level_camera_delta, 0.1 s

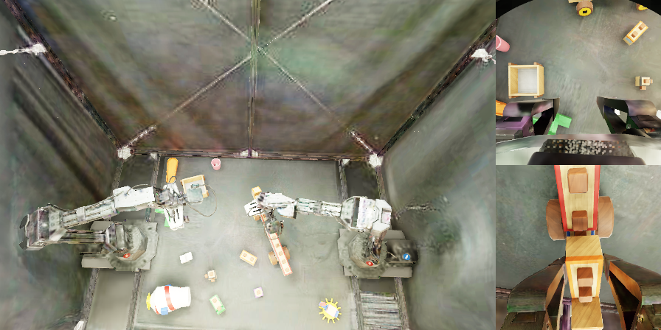R 73 1152 378, -6 97 22, -94 2 -34, 31. L -207 1016 309, 29 95 9, 26 2 -97, 51. Camera 1244, 1 90 44, 100 -2 0

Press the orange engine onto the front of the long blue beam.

R501501499500500500469 L500500500500500500501
